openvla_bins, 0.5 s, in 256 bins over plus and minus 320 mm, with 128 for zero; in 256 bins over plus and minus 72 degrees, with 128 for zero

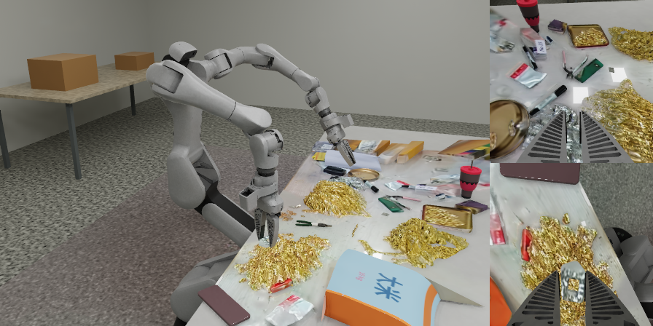R 71 247 1495, 3 91 41, -65 -29 70, 46. L 482 -5 2088, 47 88 -2, -52 26 -81, 24. Base. Camera 849, 0 -94 -34

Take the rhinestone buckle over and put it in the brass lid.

147 104 175 132 107 116 85 100 132 82 122 169 131 64 128 128 128
